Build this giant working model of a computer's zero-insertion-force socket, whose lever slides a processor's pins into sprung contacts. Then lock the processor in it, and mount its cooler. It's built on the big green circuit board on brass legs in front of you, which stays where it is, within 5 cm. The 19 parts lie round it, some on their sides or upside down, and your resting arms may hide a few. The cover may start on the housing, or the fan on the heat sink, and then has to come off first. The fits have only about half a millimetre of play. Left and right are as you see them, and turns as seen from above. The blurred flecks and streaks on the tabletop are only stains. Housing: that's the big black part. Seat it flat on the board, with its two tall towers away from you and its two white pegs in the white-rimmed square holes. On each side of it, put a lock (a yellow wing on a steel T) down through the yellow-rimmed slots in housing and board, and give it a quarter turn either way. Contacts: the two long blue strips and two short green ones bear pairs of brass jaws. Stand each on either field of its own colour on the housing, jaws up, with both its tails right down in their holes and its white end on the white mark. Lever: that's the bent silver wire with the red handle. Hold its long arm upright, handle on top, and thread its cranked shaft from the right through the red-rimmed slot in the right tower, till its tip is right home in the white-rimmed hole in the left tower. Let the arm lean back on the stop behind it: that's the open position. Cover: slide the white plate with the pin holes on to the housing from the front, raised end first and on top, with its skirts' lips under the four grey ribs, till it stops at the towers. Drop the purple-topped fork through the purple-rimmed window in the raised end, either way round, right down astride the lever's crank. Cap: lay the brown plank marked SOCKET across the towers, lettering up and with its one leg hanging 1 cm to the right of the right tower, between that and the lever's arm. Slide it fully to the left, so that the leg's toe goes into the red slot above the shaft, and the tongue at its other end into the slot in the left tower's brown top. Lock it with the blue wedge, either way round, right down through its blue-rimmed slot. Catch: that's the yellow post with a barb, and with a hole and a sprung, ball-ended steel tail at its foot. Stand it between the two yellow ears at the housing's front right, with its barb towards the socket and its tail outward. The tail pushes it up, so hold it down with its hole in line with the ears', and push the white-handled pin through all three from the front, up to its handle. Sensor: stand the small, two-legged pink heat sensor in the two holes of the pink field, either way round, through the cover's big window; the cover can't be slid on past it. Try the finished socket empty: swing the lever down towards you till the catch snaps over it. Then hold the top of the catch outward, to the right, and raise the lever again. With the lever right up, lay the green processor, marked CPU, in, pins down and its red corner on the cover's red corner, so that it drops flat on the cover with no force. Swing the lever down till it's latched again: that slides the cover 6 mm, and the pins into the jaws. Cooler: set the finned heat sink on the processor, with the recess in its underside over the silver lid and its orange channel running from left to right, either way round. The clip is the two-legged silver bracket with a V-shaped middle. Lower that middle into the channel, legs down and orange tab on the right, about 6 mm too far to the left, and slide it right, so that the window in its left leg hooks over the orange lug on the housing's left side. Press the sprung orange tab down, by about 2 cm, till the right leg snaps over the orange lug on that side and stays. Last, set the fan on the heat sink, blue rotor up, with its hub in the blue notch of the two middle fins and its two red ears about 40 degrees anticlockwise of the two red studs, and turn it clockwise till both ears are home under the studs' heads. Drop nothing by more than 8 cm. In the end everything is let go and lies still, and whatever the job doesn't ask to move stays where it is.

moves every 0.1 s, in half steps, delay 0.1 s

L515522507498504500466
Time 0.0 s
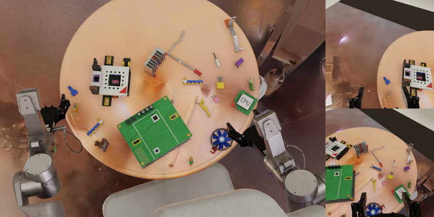C576 R546769313463559572589500546071e606696201 L421769327488558580599499515071e448729195

L527544516494508501466
L545572526490512500478
L556584533488516499495
L562592534488516499500
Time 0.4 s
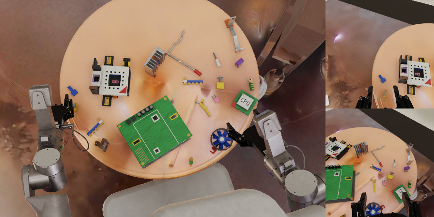C576 R546769313463559572589500546071e606696201 L427780330492562578600500509038e447730199

L560590536488516499500
L556582533488516499500
L548574531490514500500
L536554524494510499500
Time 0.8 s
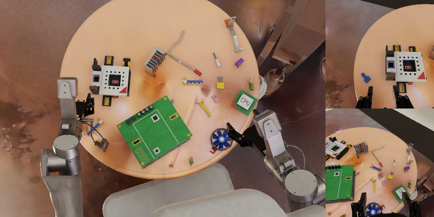C576 R546769313463559572589500546071e606696201 L438797336501569573600501498037e446731209

L527540516494508499500
L512518509
L505504505
hold
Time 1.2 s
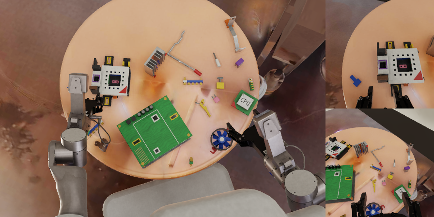C576 R546769313463559572589500546071e606696201 L442804339504571570600500494037e446731215

hold
hold
L503504505
L504508509502498500500
L502506509
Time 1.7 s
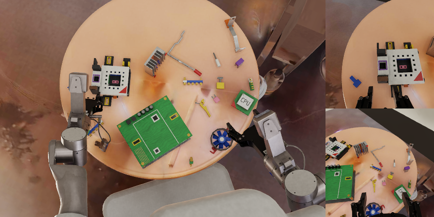C576 R546769313463559572589500546071e606696201 L443804340504571570600500494037e447731216

L502506509
L500506510
L500504508e488498508
L501506506e486498509
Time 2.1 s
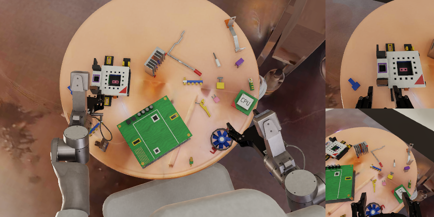C576 R546769313463559572589500546071e606696201 L443805341504570571600500495037e447731218

L498508510
L498508508
L498506508
L500508508
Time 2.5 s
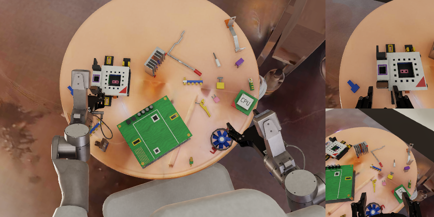C576 R546769313463559572589500546071e606696201 L443807343504571571600500494037e446731220

L500510510
L501510513
L500506508
L501506506e486496509
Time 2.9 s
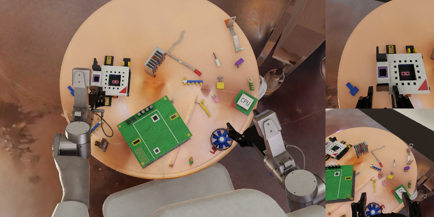C576 R546769313463559572589500546071e606696201 L443809345504571571600500494037e446730223

L500508508e485496511
L496508507
L497504505
hold
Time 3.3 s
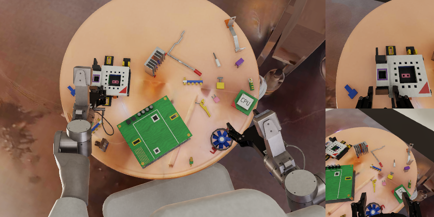C576 R546769313463559572589500546071e606696201 L444810346504571571600500494037e444730225

hold
hold
hold
L500500500502500500472
L500500502502500500472
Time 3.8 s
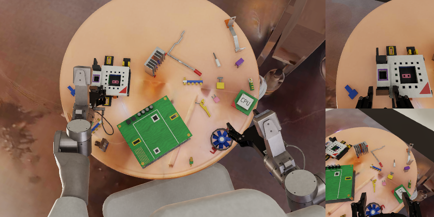C576 R546769313463559572589500546071e606696201 L443810347504570571600500494032e444730225

L500502498500500500482
L500504498498500500487
L500504498498500500487
L498504498500500500487
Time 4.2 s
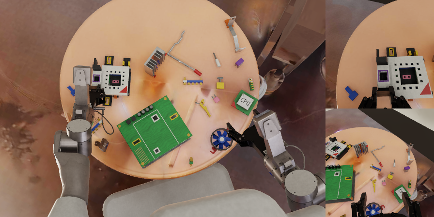C576 R546769313463559572589500546071e606696201 L443810347504570572600500494023e444730225

L499504496
L499504496
L499504496
L499504496
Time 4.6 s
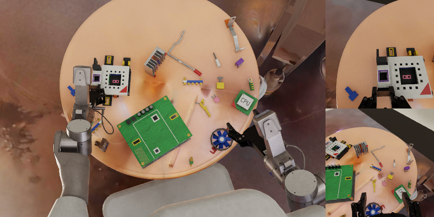C576 R546769313463559572589500546071e606696201 L444810347504569572600500494023e444730225

L499504496
L501502496
L501502496
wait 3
L498496498
L498490500
L498482502
L499476504
L499462506
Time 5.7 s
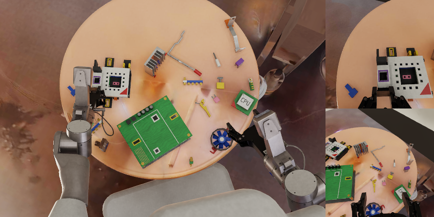C576 R546769313463559572589500546071e606696201 L444809345504571571600500494023e444730224

L498454508
L505436503502504500490
L511422498502510500490
L520392494504516499490e460492467
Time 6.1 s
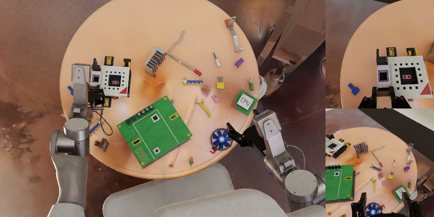C576 R546769313463559572589500546071e606696201 L444801344505572570600500492023e442730220

L525374489506518499490
L535368481506526501490
L543372473506532499490
L561412456506548499490
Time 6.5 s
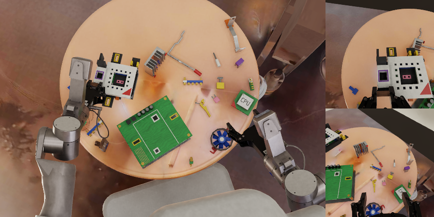C576 R546769313463559572589500546071e606696201 L450778340517571568597499477023e432727214

L579450440506562501490
L584490426502568502490
L583500428504568501490
L568542441504556501490
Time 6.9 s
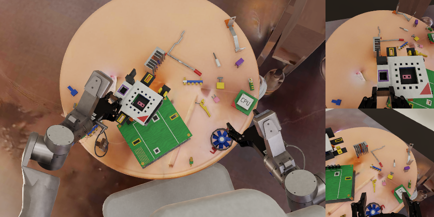C576 R546769313463559572589500546071e606696201 L467771326545570556578499438023e418720210

L556580451502546502490
L541588464500534502490
L531572478500524500490
L517544496502512498490
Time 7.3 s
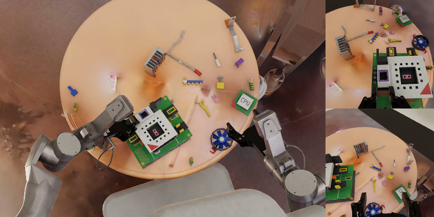C576 R546769313463559572589500546071e606696201 L477786316559570540556500417023e414718213

L506526501
L503512507
L503506507
L505498507
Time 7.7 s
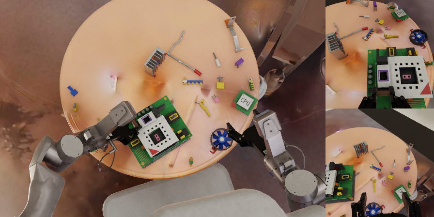C576 R546769313463559572589500546071e606696201 L478792315561570538553500415023e416719215

L504494509
L504492509
L505492507
L503492507
L503492507
L505492507
L505492507
L503496507
L500502508
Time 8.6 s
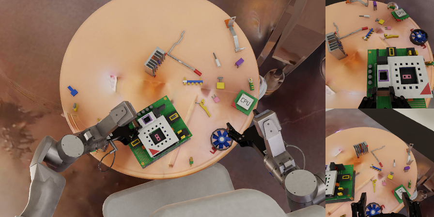C576 R546769313463559572589500546071e606696201 L478793315561570538553500415023e416719215

L500502508
L503500507
L500500500
hold
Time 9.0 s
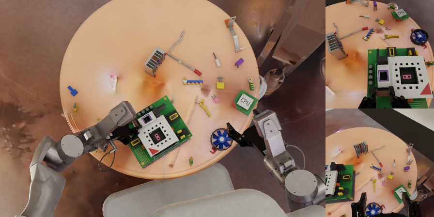C576 R546769313463559572589500546071e606696201 L478793315561569538553500415023e416719215

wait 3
L500498500
L500496500
L501496504498498500490
L503496507
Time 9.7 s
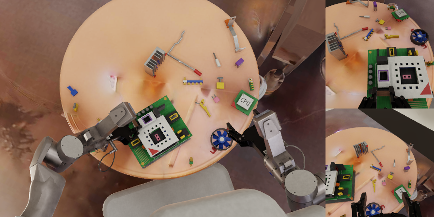C576 R546769313463559572589500546071e606696201 L478793315561569539553500415023e416719215

L503498507
L501500504
L501502504
L501504504
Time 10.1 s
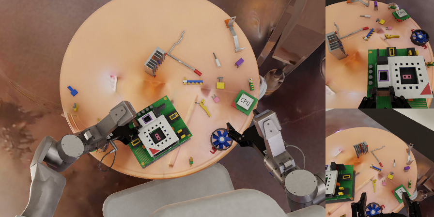C576 R546769313463559572589500546071e606696201 L478794316561569539554500416023e416720215

L502504502
L502504502
L500508502
L500514502
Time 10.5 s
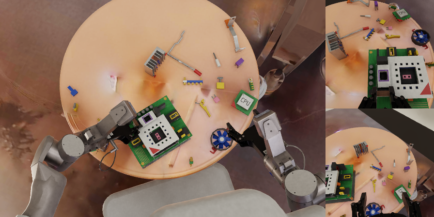C576 R546769313463559572589500546071e606696201 L478794316561569539554500416023e417720216

L500512500
L500506500
L502504502
L502504502
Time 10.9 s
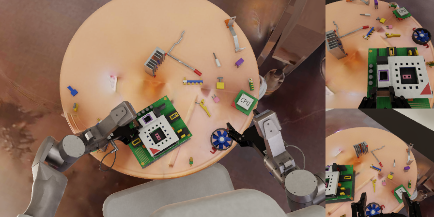C576 R546769313463559572589500546071e606696201 L478796316561569539554500416023e418720216

hold
hold
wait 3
L500502500500500502514
L500502500500500502506
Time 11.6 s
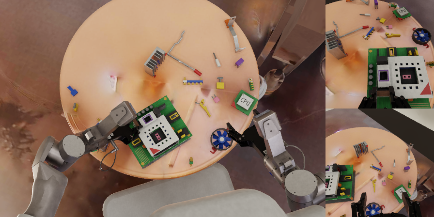C576 R546769313463559572589500546071e606696201 L478797316561569539554500416023e418720216

hold
L502496502
L502496502
L502496502
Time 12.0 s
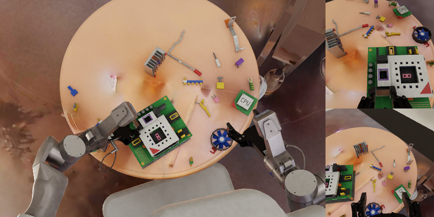C576 R546769313463559572589500546071e606696201 L478797316560570539554500416029e418720216

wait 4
L496496499
L493492496
L487488493
L486486491
L480482487
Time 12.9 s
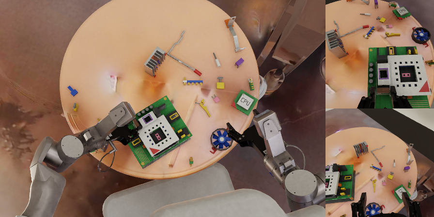C576 R546769313463559572589500546071e606696201 L477795315561569539554500416029e416719215

L479478485
L479480485
L482482488
L495468497497500503500
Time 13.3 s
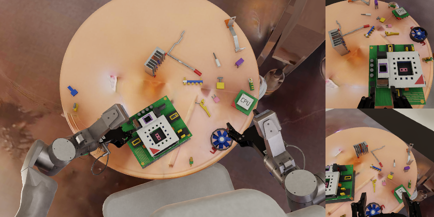C576 R546769313463559572589500546071e606696201 L473791313561569539554500416029e413717212

L507452504496500507500
L535450520490500518500
L552462532481500531500
L561498532487504524500
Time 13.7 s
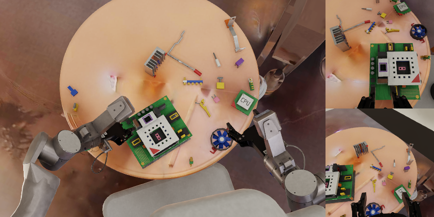C576 R546769313463559572589500546071e606696201 L475785314551579533555499417029e412716215

L545538526492504517500
L516558510491500512500
L513540507497500505500
L503520505
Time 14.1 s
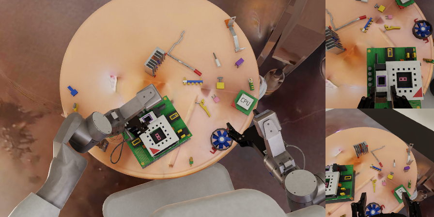C576 R546769313463559572589500546071e606696201 L483790318543586527554500416029e419719227

L502508498
hold
hold
L504506501
L507512504
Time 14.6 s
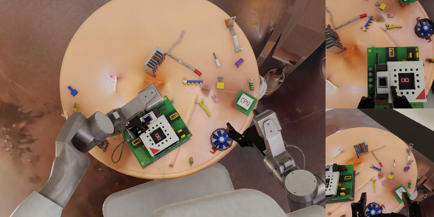C576 R546769313463559572589500546071e606696201 L483792318542587528554501416029e420720228

L508510502
L506510501
L505512503
L505512503
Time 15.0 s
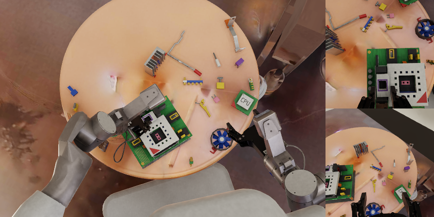C576 R546769313463559572589500546071e606696201 L484794319542587528554501416029e421721228

L505510503
L505512503
L505510503
L505508503
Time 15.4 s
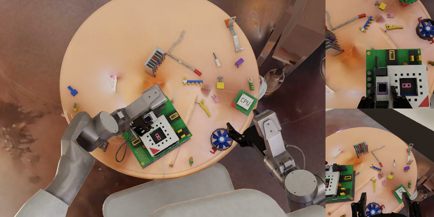C576 R546769313463559572589500546071e606696201 L485796319542587527554500416029e422721229

L505510503
L505508503
L503506503
L502502502
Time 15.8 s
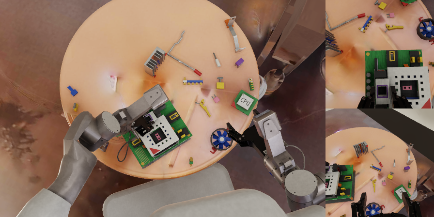C576 R546769313463559572589500546071e606696201 L486798319542587527554500416029e423722230

hold
hold
hold
L500502502500502500484
L502502502500502500484
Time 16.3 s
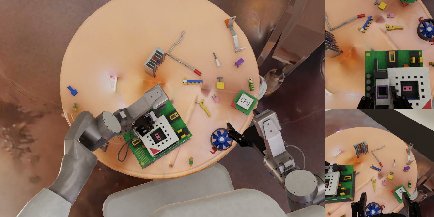C576 R546769313463559572589500546071e606696201 L486798320542587527554500416027e423722230

L500502502500500500487
L500502500500500500487
L500502500500500500487
hold
L500500498
L503500497
L504500493
L507500487
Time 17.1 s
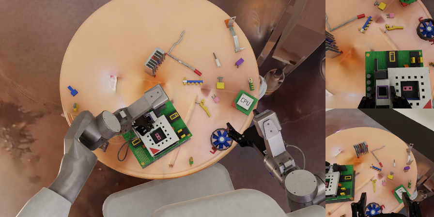C576 R546769313463559572589500546071e606696201 L486798320542587527553501415026e423722230

L509500486
L509500486
L509500486
L509500488
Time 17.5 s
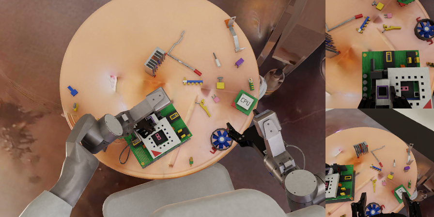C576 R546769313463559572589500546071e606696201 L488798318542587527554501416026e424722229

L509500488
L509500486
L509500486
L506500491
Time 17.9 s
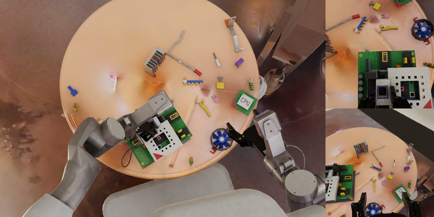C576 R546769313463559572589500546071e606696201 L489798316542587527553501416026e424722227

L503500497
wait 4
L501500496500498500490
hold
L506500493
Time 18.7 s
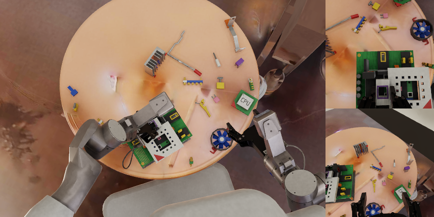C576 R546769313463559572589500546071e606696201 L489798315542587528554501416026e424723226

L508500490
L509500488
L509500486
L509500486
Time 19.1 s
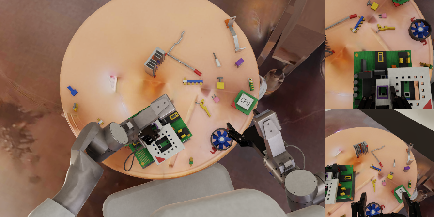C576 R546769313463559572589500546071e606696201 L490798313542587528554501416026e424723225

L508500490
L508500490
L509500488
L509500488
